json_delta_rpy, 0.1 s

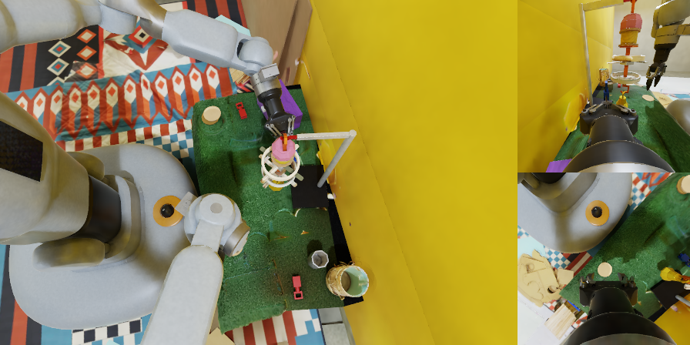R 368 -141 68, 1 0 -100, 72 69 0, 72. L 575 51 93, 15 -92 -35, -99 -16 0, 2. Camera 422 -247 848, 7 34 -94, 98 -19 0

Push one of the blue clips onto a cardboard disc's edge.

{"left": {"position": {"x": -1.0, "y": 0.5, "z": -0.1}, "grip": 0.00}}
